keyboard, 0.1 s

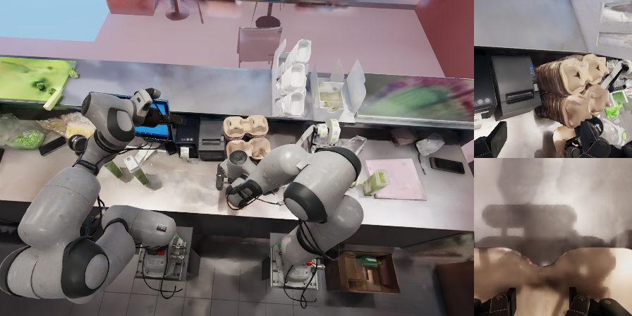R 18 1175 446, 0 100 1, 6 -1 100, 53. L -227 830 605, 60 72 35, 80 -53 -30, 81. Camera 1250, 1 88 47, 100 -2 0

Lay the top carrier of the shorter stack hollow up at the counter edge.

R> f4 w2 x1 L> r1 w1
